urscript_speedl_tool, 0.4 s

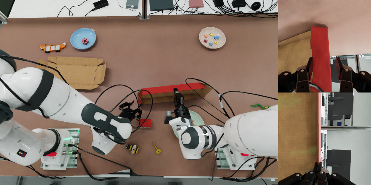R 191 773 278, -12 16 98, -1 -99 16, 4. L -34 848 219, 44 54 72, -85 -1 52, 46. Camera 938, -2 94 33, 100 2 0

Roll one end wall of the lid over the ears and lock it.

speedl(in_tool([0.000, 0.000, 0.000, 0.00, 0.00, 0.00]), a=5) # right
rq_move(254) # right
speedl(in_tool([-0.003, 0.007, 0.004, 0.04, 0.00, 0.04]), a=5) # left
rq_move(123) # left
